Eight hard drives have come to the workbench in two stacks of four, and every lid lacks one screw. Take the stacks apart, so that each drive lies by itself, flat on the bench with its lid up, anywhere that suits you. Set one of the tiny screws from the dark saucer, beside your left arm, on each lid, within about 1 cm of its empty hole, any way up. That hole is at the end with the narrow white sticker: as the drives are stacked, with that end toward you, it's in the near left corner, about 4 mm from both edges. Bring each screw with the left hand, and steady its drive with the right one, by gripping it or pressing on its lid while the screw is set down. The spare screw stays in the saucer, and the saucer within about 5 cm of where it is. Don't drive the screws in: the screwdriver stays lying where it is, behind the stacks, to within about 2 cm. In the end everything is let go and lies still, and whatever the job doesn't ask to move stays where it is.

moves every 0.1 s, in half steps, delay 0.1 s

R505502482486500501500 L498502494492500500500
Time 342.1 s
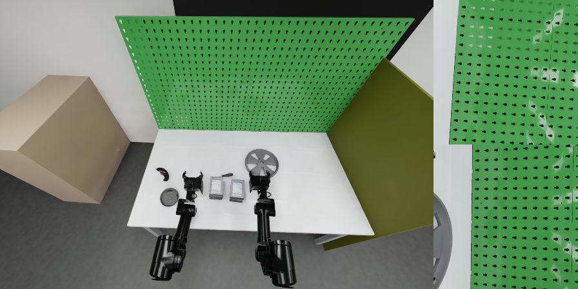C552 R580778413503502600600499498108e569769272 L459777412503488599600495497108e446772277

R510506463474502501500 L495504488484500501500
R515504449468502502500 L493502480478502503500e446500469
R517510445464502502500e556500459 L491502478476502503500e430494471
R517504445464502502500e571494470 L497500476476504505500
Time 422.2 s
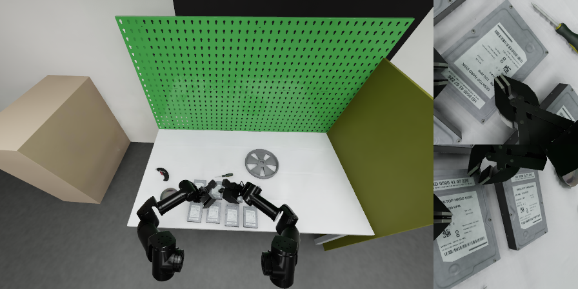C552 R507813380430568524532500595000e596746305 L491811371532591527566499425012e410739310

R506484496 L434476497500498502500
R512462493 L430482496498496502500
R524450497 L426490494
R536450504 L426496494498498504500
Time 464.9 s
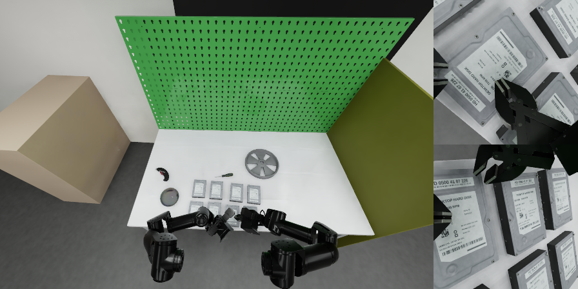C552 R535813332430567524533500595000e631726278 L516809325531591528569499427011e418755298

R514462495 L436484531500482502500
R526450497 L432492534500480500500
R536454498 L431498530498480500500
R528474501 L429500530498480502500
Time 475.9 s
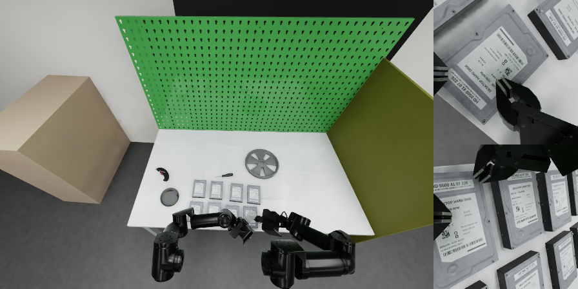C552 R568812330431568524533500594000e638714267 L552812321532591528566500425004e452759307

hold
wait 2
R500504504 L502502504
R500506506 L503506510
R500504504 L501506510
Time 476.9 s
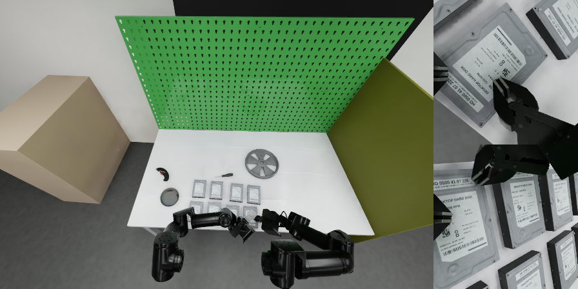C552 R568813330430568524533500595000e637715268 L552813322532591528565500424004e452758308

R500504500 Le499492510
R500506500 L500502500500498500514e499492512
R500506500 L498502502500500500508
R500506500 L496502502500500500505
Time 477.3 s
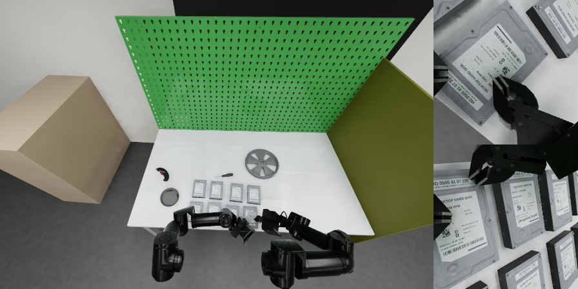C552 R568813330430567524532500595000e637715268 L553813322532591527565499424012e452758309

R500506500
R500506500 L500492502
R500506500 L500484500
R500506500 L500468500
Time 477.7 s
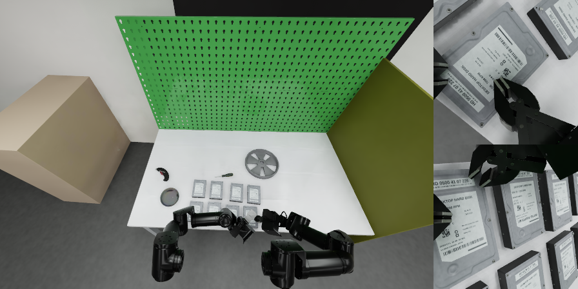C552 R568813330430567524532500595000e637715268 L552812322532591527566499425012e452757309

R500506500 L498458500
R500506500 L490452493502500500540
R500506500 L479452485502500500540e479486515
R502486500 L475456475500500498540e473486515
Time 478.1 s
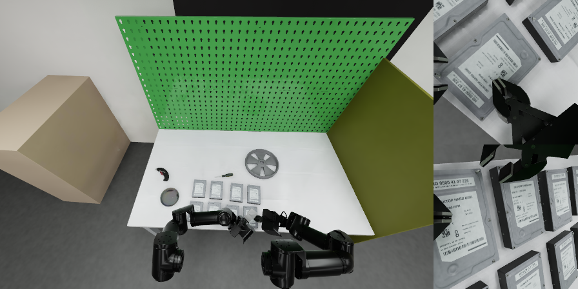C552 R568813330430567524532500595000e638714268 L550803320532591527566500425042e450756310

R504466500 L471460475500500500540
R520452497500498500540 L469462472500502500540
R538450498502500498540 L471460471500502498540
R548452494502502498540 L469458472500500498526e471482517
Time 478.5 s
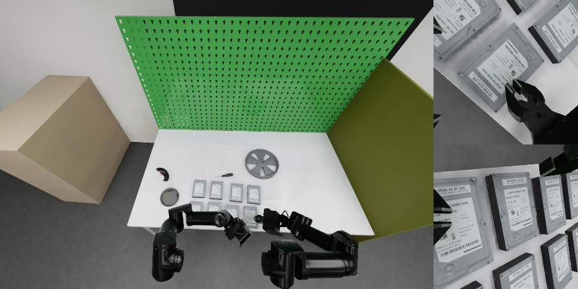C552 R570806329430568522531501595028e639709265 L544795315532591528566500424094e445754312

R548452492500502498540 L471458471500500500513e473474523
R548456494500502498540 L471464475
R542458496502502500540 L473466477
R526474499502502500540 L483482485e485482517
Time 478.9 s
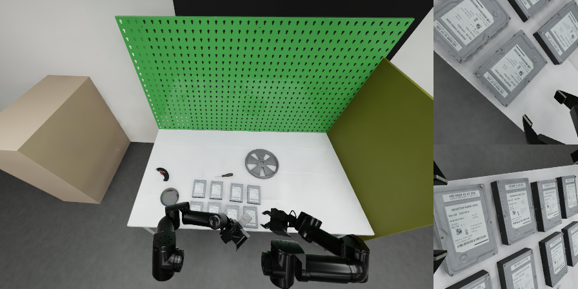C552 R578798326430568522531501595082e640702260 L538787309532591528566500425108e440752314

R512490501502502498526 L494494494e493486512
R502496504502500500513 L498502500
R502496504
R502498504
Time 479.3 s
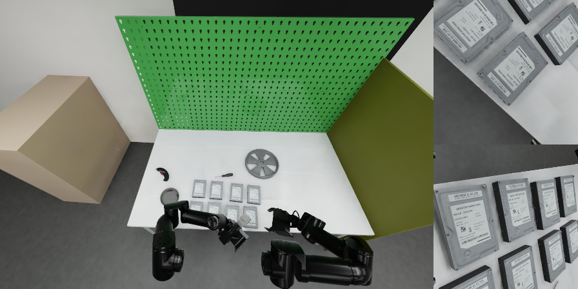C552 R579797326430568523532500595108e641700259 L537786309532590528566500425108e439750316

R500498502
R500498502
hold
hold
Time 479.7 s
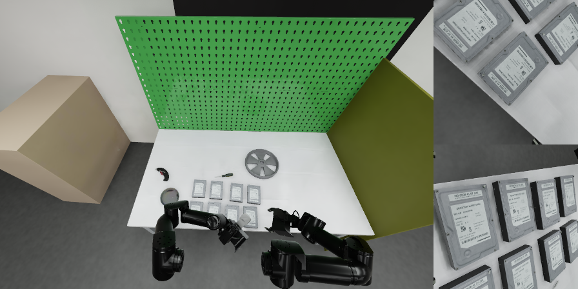C552 R579797326430568523532500595108e641700259 L537786309532591528566500424108e439750316

hold
hold
hold
hold
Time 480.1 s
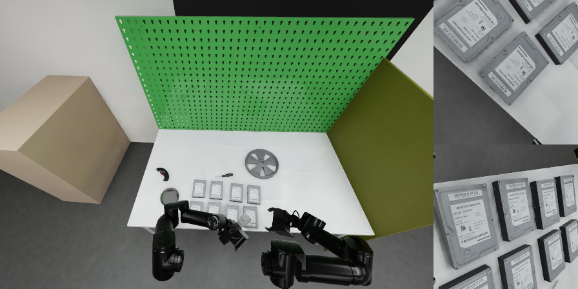C552 R579796326430568523532500595108e641700259 L537786309532591528566500424108e439750316

hold
hold
hold
hold
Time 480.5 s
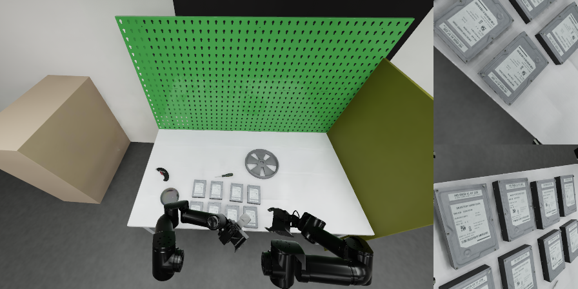C552 R579796326430568523532500595108e641700259 L537786309532591528566500424108e439750316

hold
hold
hold
hold
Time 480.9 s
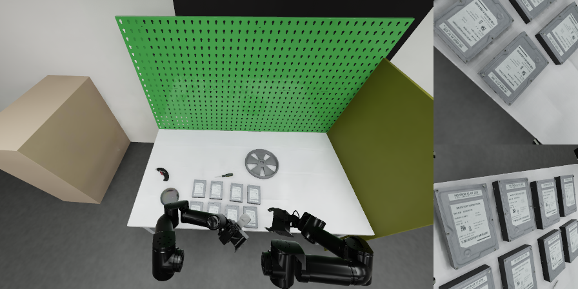C552 R579796326430568523532500595108e641700259 L537786309532591528566500424108e439750316

done
